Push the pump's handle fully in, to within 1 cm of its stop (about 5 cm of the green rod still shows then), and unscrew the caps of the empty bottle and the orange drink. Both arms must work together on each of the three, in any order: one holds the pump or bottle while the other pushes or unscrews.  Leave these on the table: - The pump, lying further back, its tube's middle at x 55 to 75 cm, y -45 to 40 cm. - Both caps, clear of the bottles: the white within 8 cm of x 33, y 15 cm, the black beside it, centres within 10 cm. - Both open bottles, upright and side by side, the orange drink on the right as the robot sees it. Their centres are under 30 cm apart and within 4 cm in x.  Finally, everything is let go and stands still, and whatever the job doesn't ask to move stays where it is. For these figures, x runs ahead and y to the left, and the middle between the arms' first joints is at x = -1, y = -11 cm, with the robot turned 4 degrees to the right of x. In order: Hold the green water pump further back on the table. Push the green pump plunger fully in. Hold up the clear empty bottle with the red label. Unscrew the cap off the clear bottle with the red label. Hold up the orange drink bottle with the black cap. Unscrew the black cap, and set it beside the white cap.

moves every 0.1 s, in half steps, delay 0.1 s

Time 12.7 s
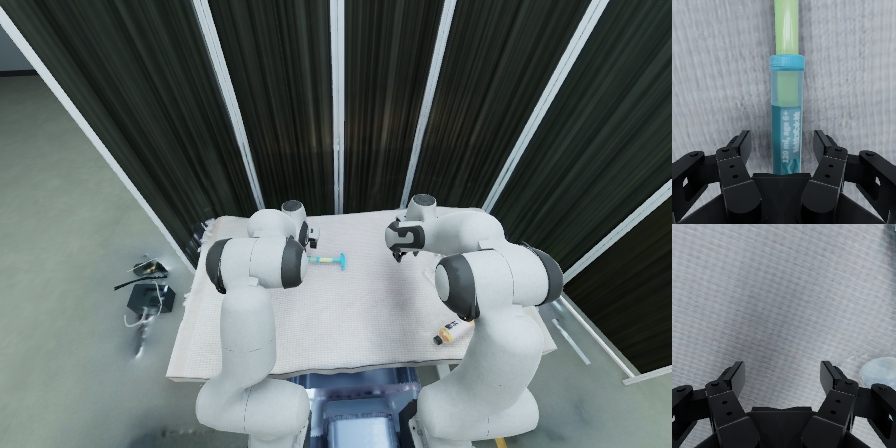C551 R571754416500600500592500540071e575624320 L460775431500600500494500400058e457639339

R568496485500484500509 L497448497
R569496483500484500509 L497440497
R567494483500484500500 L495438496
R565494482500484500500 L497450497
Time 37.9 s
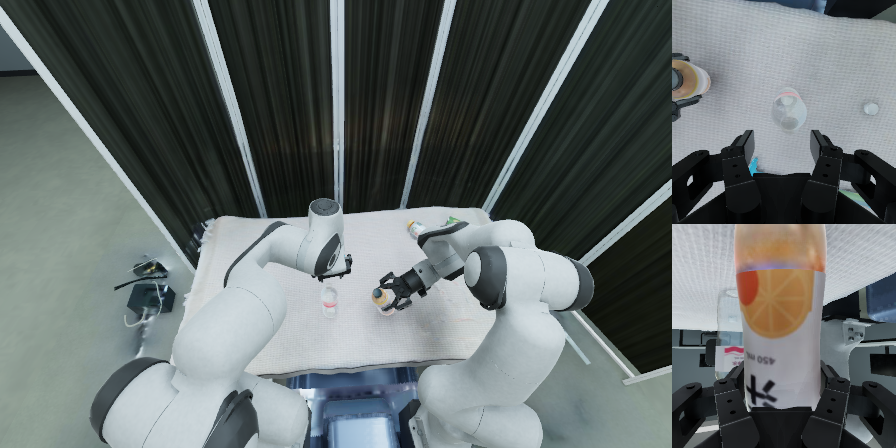C551 R533746367413530461541500409056e591629324 L496711370501600501402501482052e450615264

R432484519485500531490 L558502509499530502500
R436486521488500530490 L560508510499526502500
R463490515494500517490 L535508510500514500500
R480492508497502509490 L531508508500510500500
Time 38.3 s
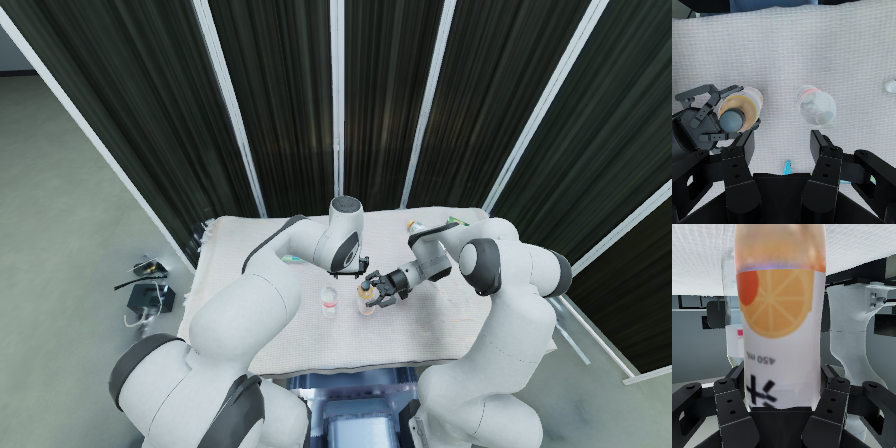C551 R520745370409508460540499409056e594638334 L508711371500600500400500503052e452614270

R488488504497500508490 L532506506502512501500
R480488504496500511490 L542510506499514502500
R482494504497500508490 L527510507499508502500
R490494505 L515506511500506500500
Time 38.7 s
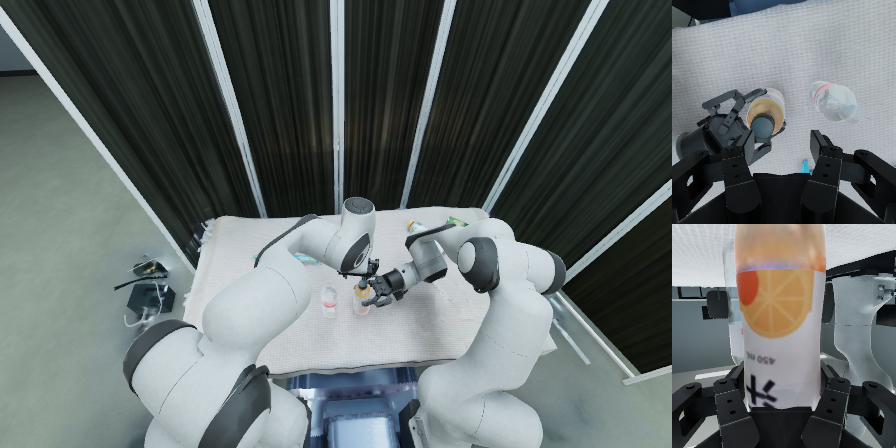C551 R518746371408502460540499408056e595641337 L515713372500600500401500512052e454613274

R495490503 L516504508502506501500
R495490503 L520506505501506503500
R495492503501500504490 L517506506501506503500
R495492503e508504503 L513504506
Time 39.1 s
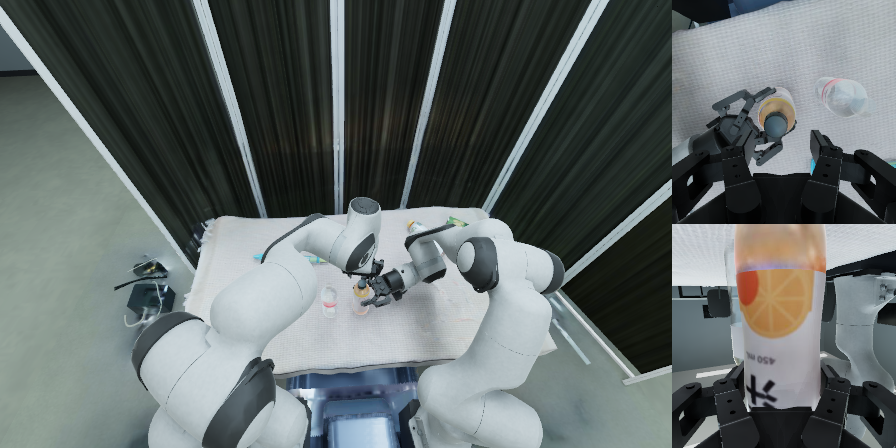C551 R517746371408502460540499408056e595642338 L519713372500600500401500517052e455613277

R497494501 L508504507500502500500
R500494500 L511506506500504500500
R500494500 L513504506500504500500
R498494499 L511504504
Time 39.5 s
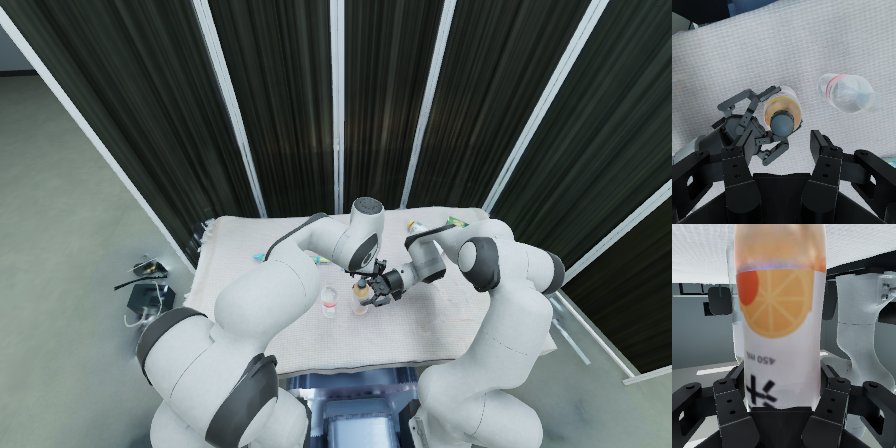C551 R517746371408501461539500408056e596643338 L520714373500600500402500519052e456613278

R498494499 L506502502
hold
hold
hold
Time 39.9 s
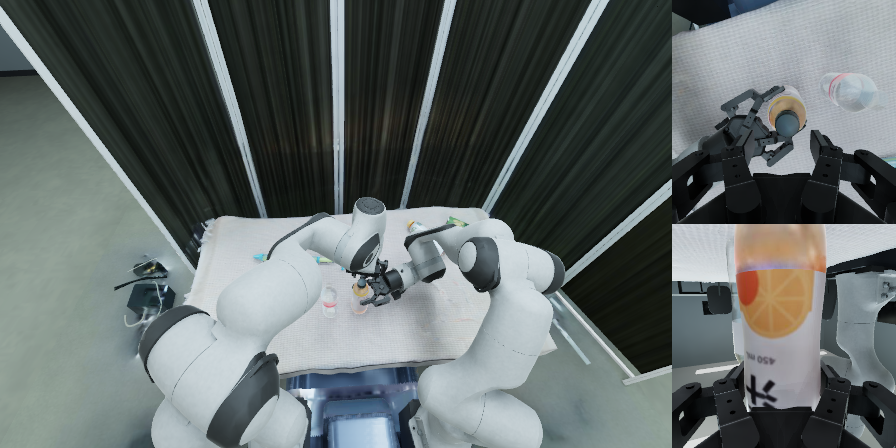C551 R516745371408500460540500408056e596642338 L522714373501600500402501520052e456613279

hold
hold
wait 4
R500506500 L497512501
R500510500 L496524501
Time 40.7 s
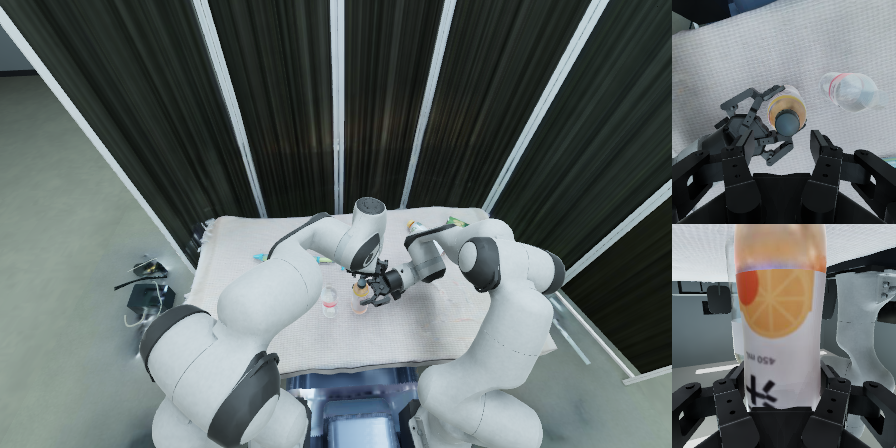C551 R516745371408500460540500408056e596642338 L522714373500600500402500520052e456613279

R500516500 L494542498
R500520500 L492550497
R501516503 L494548498
R501508503 L498540499
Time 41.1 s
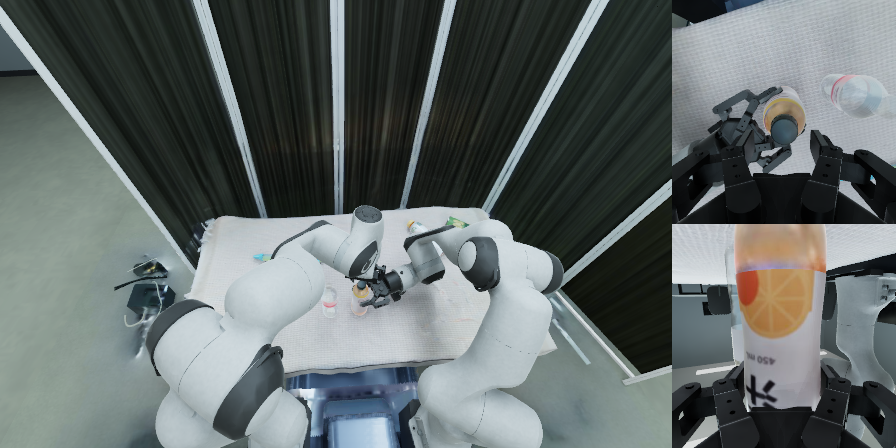C551 R516747371408500460540500408056e596644339 L521723373500600500402500519052e458613282

L500526500499502502460
L500518500499502502460
L499506502502500501460
L499500502503500499461
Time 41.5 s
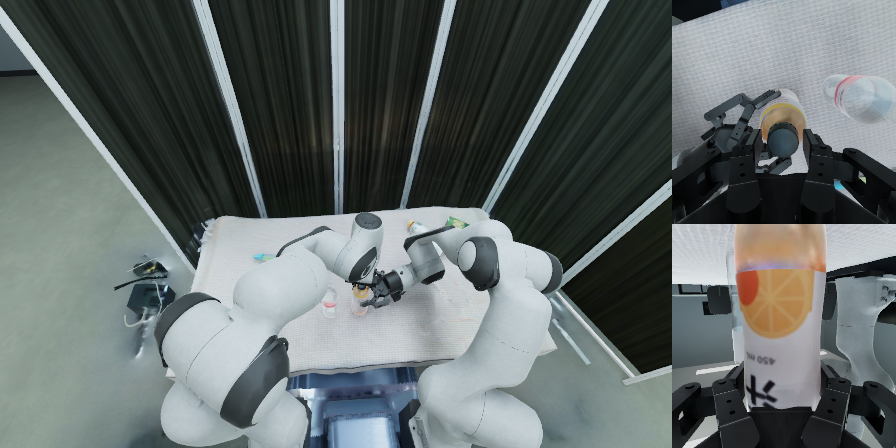C551 R516748371408500460540500408056e597644340 L521728373500600500402500520034e459614285

L499500497500500500470
L499500497500500500472
L499500497500500500472
L499500497500500500472
L499500497500452500490
L499500497500410500490
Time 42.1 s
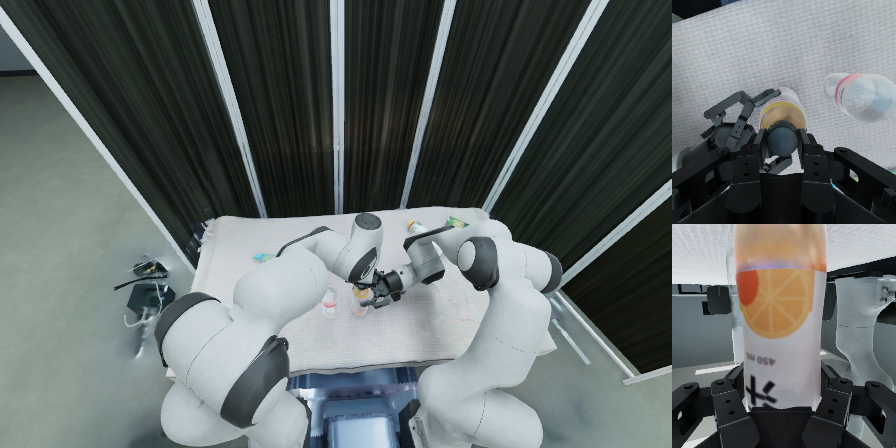C551 R516748371408500460540500408056e596645340 L521728373500600500401500512028e459614285

L501500498500440500490
L501500498500436500490
L501500498500408500490
L501500498500438500490
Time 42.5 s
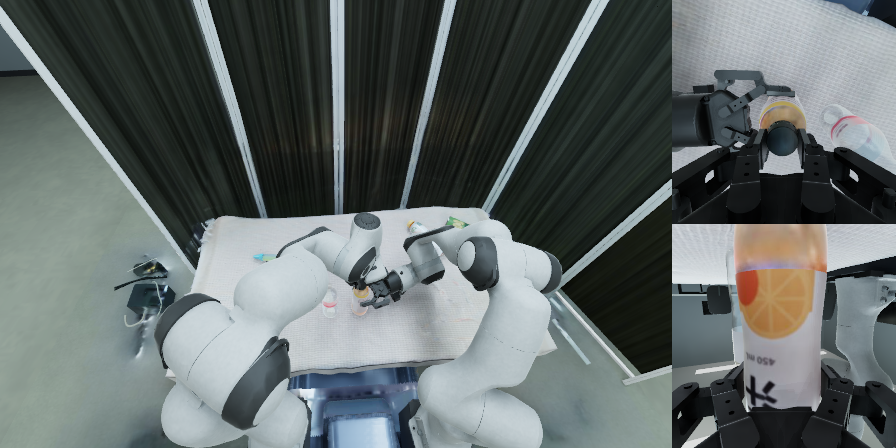C551 R516748371408500460540500408056e596645340 L520728373500600500411500455028e459614284

L501500498500436500490
L501500498500408500490
L501500498499438502490
L501500498500436500490
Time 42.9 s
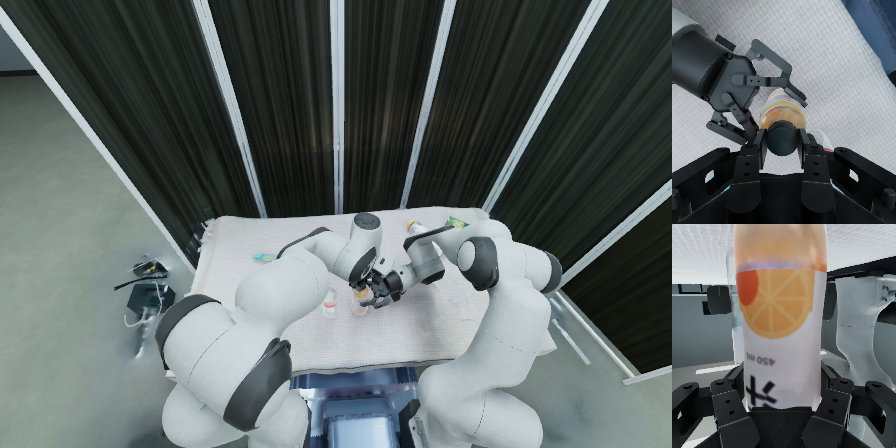C551 R516748371408500460540500408056e596645340 L520728373500600500444500417028e460614284

L501500498500408500490
L501504498499440502490
L501508498500436500490
L501508498500408500490
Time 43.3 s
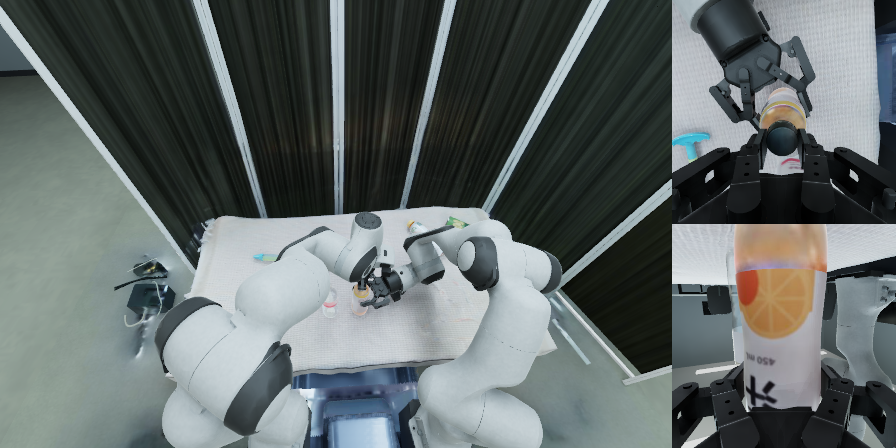C551 R516748371408500460540500408056e596645340 L520727373500600500498500400028e460614282

L501510498500440500490
L501510498500436500490
L501510498500408500490
L501510498499440502490
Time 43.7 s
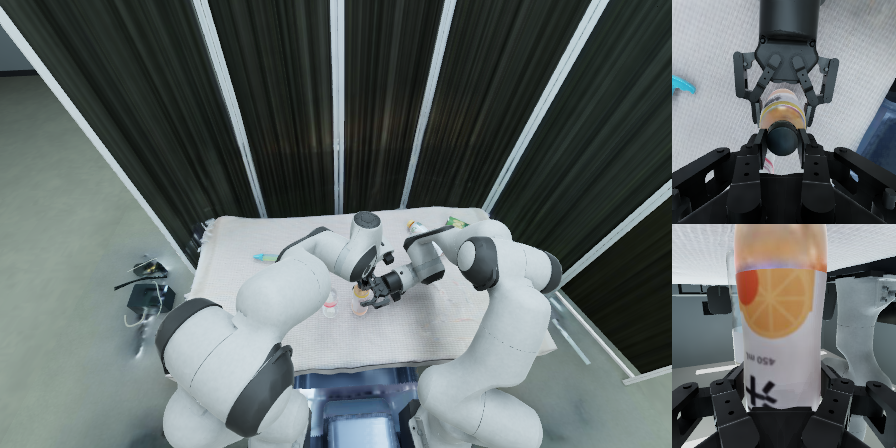C551 R516748371408500460540500408056e596645340 L520727373500600500554500416028e461614282

L501500498500484500490
L500492500
L500490500
L500486500
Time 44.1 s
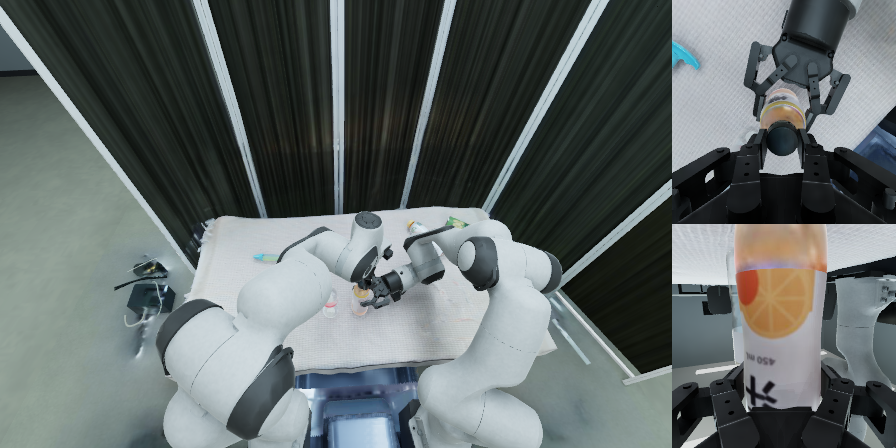C551 R516748371408500460540500408056e596645340 L520726373500600501567501426028e461614281

L500484500
L500484500
L500482500
L500484500
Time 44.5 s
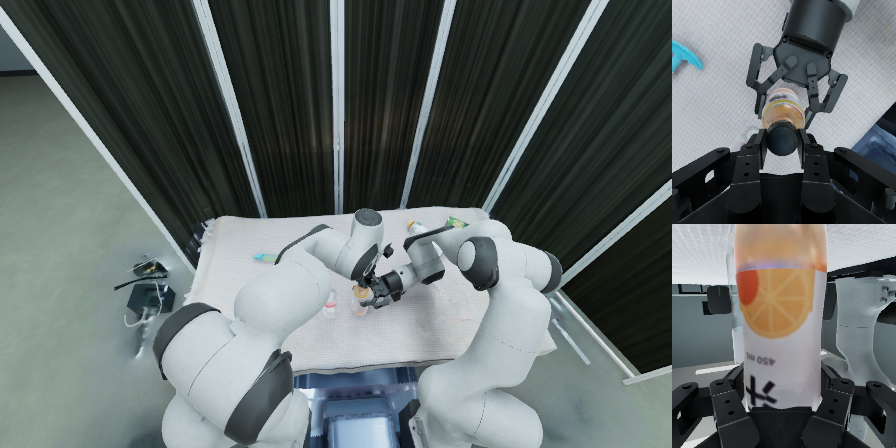C551 R516748371408500460540500408056e596645340 L520723373500600501567501426028e461614280

L500484500
L501492498
hold
hold
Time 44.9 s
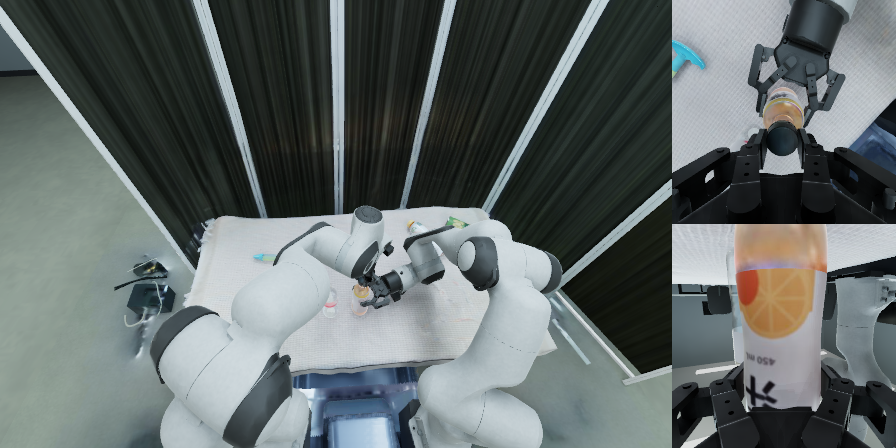C551 R516748371408500460540500408056e596645340 L520721373500600501567501426028e460614279

hold
hold
hold
hold
R500502500500500500529 L497492501
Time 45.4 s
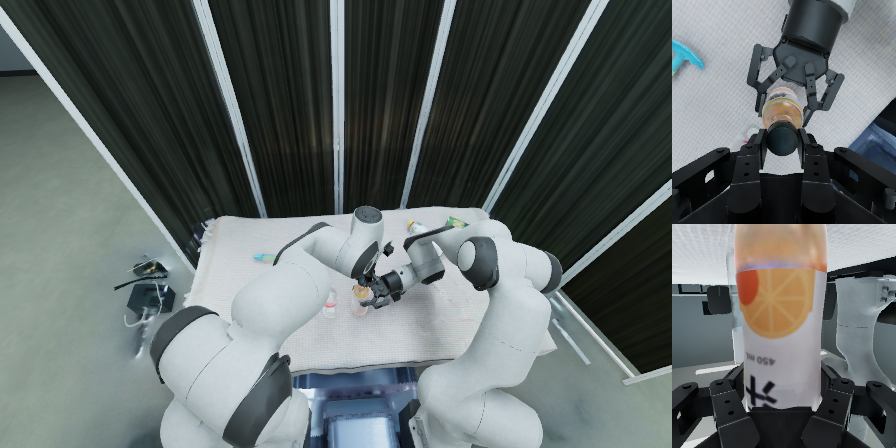C551 R516748371408500460540500408056e596645340 L520721373500600500567500426028e460614279

R500502500500500500529 L497486501
R500502500500500500529 L484480499
R499496497497498501522 L472480495
R498496499497498501512 L453484495
